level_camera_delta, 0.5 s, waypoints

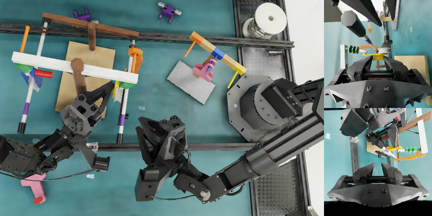R 99 643 102, -58 49 65, 6 -77 63, 24. L 19 629 180, 65 6 76, -6 100 -3, 36. Camera 758, 22 95 22, 98 -22 0

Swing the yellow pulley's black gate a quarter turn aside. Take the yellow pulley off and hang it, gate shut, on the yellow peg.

R500500500500500500501 L508501496501499503488
